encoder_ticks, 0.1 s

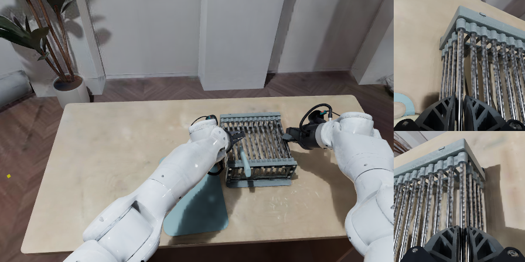R joints -28 -58 30 -22 70 44 30, 648 -320 85, 55 41 -73, 5 -88 -47, 7. L joints 35 -103 -45 -34 -80 26 34, 640 -119 81, 60 -32 -74, 5 -90 43, 7. Camera 10 7 864, 66 -3 -75, -2 -100 2
1734,1388,2392,1794,2850,2548,2390,7,2446,881,1537,1666,1139,2344,2433,7

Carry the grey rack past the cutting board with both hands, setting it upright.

1733,1398,2397,1773,2856,2559,2380,0,2448,885,1534,1646,1134,2350,2448,0
